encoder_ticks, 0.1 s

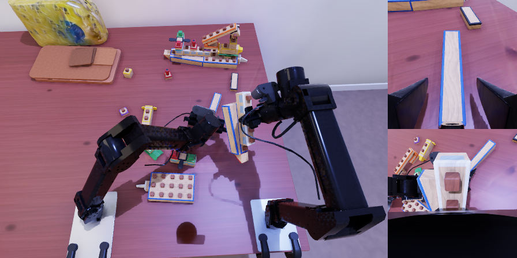R joints 8 76 82 -75 -29 -12, 253 -183 240, 24 52 -82, 49 -79 -36, 31. L joints -56 127 73 16 -31 -23, 387 -87 36, 82 -26 -51, -29 -96 1, 61. Camera -110 -43 851, 47 2 -88, 4 -100 0
2143,2910,2984,1192,1721,1914,31,1414,3489,2884,2233,1698,1788,61

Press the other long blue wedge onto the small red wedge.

2143,2910,2984,1192,1721,1914,0,1414,3489,2885,2233,1697,1788,62
